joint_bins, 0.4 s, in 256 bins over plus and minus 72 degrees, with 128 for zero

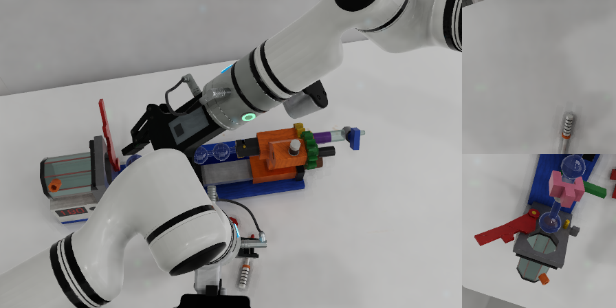R joints 91 88 2 50 2 42 69, 395 122 236, 0 73 -69, -93 -25 -26, 25. L joints -50 -111 -53 -94 140 -89 -239, 312 29 97, 20 -13 -97, 20 98 -9, 19. Camera 110 55 785, 45 -7 -89, -15 -99 0

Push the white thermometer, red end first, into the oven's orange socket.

128 128 128 128 128 128 128 105 119 125 132 136 124 129 130 74
